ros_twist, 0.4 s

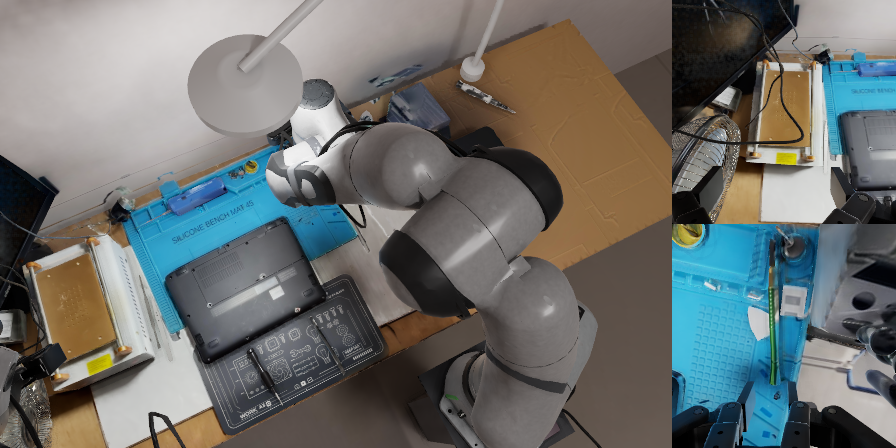R 546 -205 52, 1 0 -100, 23 -97 0, 30. L 344 357 369, 45 -2 -89, -1 -100 2, 88. Camera 63 -7 1201, 30 -15 -94, -45 -89 0

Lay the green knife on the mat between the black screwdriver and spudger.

right_twist: {linear: {x: 0.000, y: -0.001, z: -0.014}, angular: {x: 0.00, y: 0.00, z: 0.00}}
right_gripper: {position: 0.030}
left_twist: {linear: {x: 0.000, y: 0.000, z: 0.000}, angular: {x: 0.00, y: 0.00, z: 0.00}}
left_gripper: {position: 0.088}
